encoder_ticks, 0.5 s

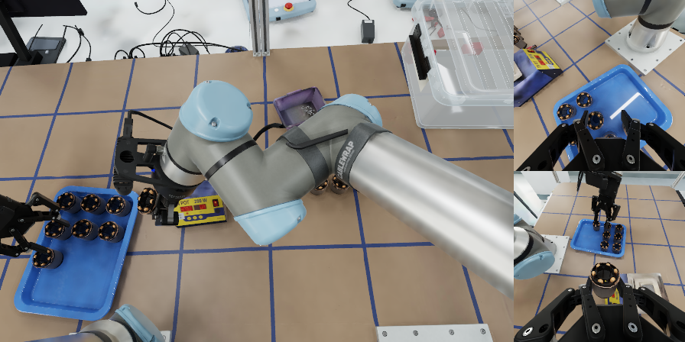R joints 127 -77 97 -128 -63 -54, 362 207 265, -5 53 -85, 100 9 -1, 50. L joints -42 -90 -119 -85 84 178, 336 503 130, -20 -38 -90, -78 62 -9, 70. Camera 179 -8 793, 41 4 -91, -3 -100 -6
3490,1171,3150,592,1330,1432,50,1571,1026,692,1077,2998,4076,70

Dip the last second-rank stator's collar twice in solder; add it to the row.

3490,1171,3150,592,1330,1433,11,1609,950,694,1189,3129,4236,70
